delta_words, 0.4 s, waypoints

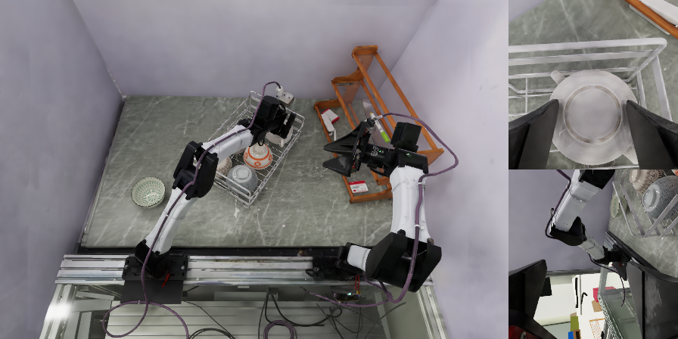R 237 640 440, -89 18 43, 23 97 7, 90. L 141 844 725, 54 45 71, 80 0 -60, 75. Camera 957, 4 86 52, 100 -4 0

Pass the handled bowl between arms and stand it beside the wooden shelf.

R right 0 open 1 L left 2 down 9 near 2 tipnear 1 tipleft 1 close 41
